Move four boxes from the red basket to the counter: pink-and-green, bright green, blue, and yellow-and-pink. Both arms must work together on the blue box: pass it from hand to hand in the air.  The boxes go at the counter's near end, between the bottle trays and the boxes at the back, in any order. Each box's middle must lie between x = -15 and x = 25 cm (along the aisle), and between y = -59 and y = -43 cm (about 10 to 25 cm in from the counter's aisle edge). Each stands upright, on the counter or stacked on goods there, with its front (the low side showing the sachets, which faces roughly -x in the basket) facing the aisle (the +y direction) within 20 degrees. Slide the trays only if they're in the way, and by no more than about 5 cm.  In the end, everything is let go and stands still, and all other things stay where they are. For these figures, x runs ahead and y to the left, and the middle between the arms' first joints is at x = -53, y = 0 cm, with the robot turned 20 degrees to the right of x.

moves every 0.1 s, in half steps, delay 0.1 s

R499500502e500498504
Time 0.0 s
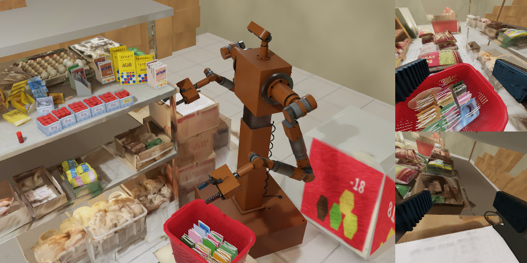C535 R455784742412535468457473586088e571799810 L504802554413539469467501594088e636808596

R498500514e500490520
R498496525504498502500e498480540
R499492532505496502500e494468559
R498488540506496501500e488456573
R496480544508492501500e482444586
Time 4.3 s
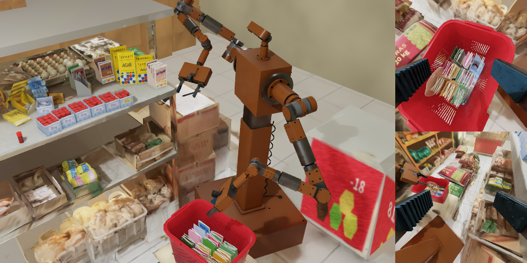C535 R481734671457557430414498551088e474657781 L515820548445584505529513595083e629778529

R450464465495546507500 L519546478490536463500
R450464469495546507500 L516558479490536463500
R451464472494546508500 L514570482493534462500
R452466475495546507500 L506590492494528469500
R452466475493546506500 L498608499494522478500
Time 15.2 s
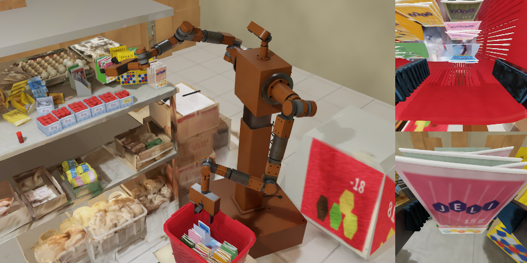C535 R378713699423530556559500581075e475676724 L506851566497600497427500568088e583801567

R499558502
R499534502
R500522500
R500520500
R500512500
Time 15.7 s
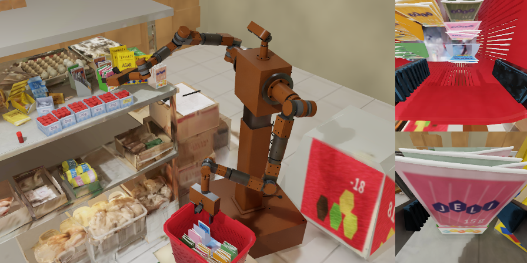C535 R378724699423531556558500581075e472682723 L506851566497600497427500568088e583801567

R500504500
hold
hold
R500500500500500500514 L494524499501498498500
R500500500500500500513 L488548501
R500500500500500500508 L493552501
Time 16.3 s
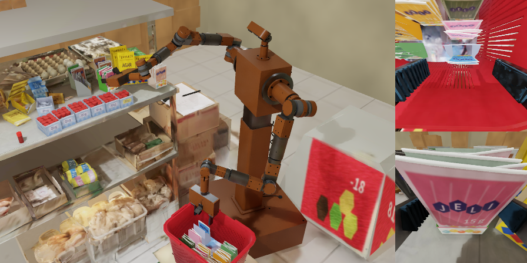C535 R378725699423530556559500581079e472682723 L506853566498600497426500568088e582801567

L497550501
L500548500
L500548500
L501542498500498500495
L501538498500498500495
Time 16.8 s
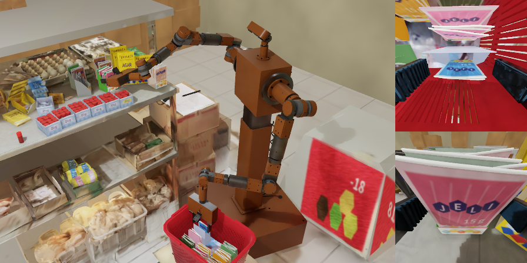C535 R378725699423530556559500581087e472682723 L504868565498600497426500567087e583802569

L502522501501500498490
L502506501501500498490
L500500500500500500490
L500500500500500500490
L500500500500500500495
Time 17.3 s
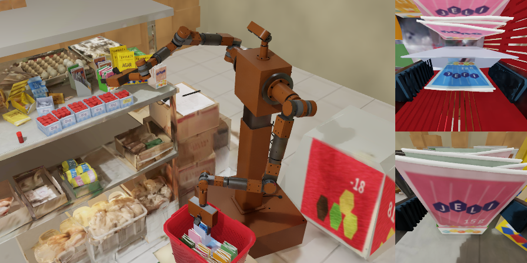C535 R378725699423530556559500581087e472682723 L504872565499600497425501566076e583802570

R522492485 L500480500500500500495
R541482470 L500458500500500500495
R559474454 L500442500500500500505
R573470442 L498432499
R586464433 L496412498
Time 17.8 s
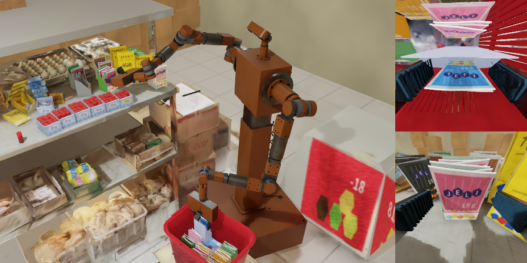C535 R387721693423530556559500581087e476679719 L505863566499600498426501567076e582801569

R595458428 L496396498
R599458423 L494388499
R601458424 L496388500
R602470422500488500500 L493388501e452480505
R603482419500476500500 L488388501e443476510
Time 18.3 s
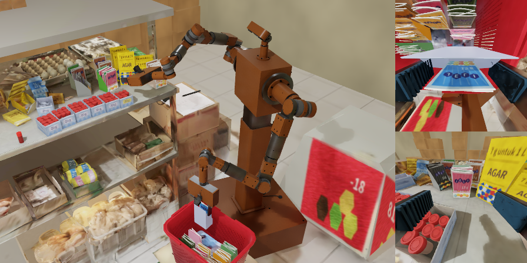C535 R412711674422530555558500582087e488673708 L505835565500600498426502567076e574797567

R594502425500462500500 L475390513501498503500
R588518429500450500500 L465390520501496503500
R581524439500446500500 L450398529499496502500
R577524444500446500500e490472533 L442404533499496502500
R575532443500448500500e488484527 L433412538501494503500
